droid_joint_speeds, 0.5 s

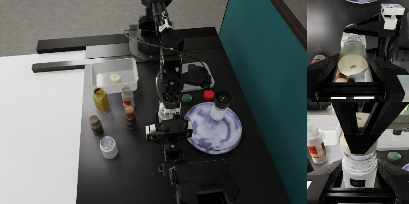R joints 0 16 52 0 -60 -1, 1 -3 97, 0 99 -12, 100 0 1, 49. L joints 1 24 -21 -1 87 -89, 2 -12 159, -1 0 -100, 0 -100 0, 46. Camera -98 -466 815, 7 59 -81, 99 -12 0

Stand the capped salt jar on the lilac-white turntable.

[0.00, 0.00, 0.00, 0.00, 0.00, 0.00, 0.89, 0.00, 0.00, 0.00, 0.00, 0.00, 0.00, 0.99]
